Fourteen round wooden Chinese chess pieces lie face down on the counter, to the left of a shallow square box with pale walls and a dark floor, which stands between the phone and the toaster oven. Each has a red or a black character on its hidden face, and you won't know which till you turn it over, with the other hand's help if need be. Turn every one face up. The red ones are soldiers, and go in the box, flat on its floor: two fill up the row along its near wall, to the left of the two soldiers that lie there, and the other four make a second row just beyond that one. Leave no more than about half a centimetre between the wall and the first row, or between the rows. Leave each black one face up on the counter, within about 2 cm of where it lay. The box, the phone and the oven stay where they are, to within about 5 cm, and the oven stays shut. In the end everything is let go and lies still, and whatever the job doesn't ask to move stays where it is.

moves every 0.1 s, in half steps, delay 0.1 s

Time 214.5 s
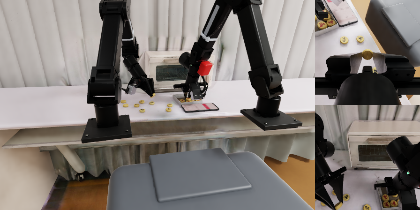C523 R539587467492592537596498527016 L501571440561563452460472413025

R514496486 L607438503468470420490
R513496488 L578448508478472445490
R507496494 L552462510485476465490
R503496499 L524474509492486482490
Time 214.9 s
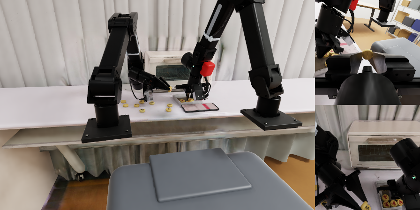C523 R541587465492592537596498526016 L518563439586522454459475412025

L511484506495490492490
R500492500 L505488504495494496490
R500488500 L504490506496496499490
R499468502 L504488508
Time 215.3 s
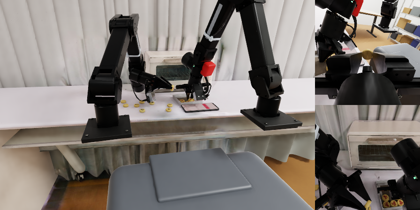C523 R541586465491592538596498526016 L520562439588517457461476411025

R499450504 L504488506
R489442494494504504500 L503490503
R483444483486510508500 L502492501
R465438451468524518507 L502496501
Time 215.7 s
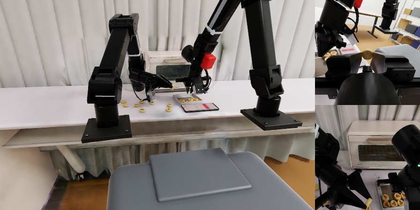C523 R540578465490592537597500525016 L520561440589517458462476411025

R452428429454538526507
R437416411439552527500
R434414401430560523500
R442420402432558516500
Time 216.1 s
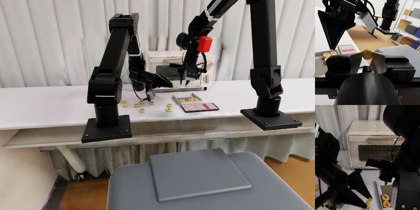C523 R529563455482597514598519499022 L520561440589516458462475411025

R452430410438552507500
R470454438457536501500
R483474460470522500500
R494490481485512499500
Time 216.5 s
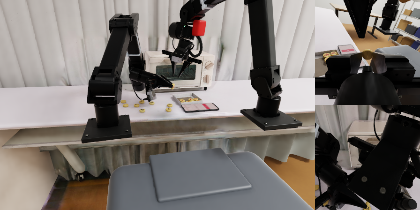C523 R520551442477597489592518467022 L520561440589516458462475411025

R497494490494506500500
R498496493
R498496495
R498496495
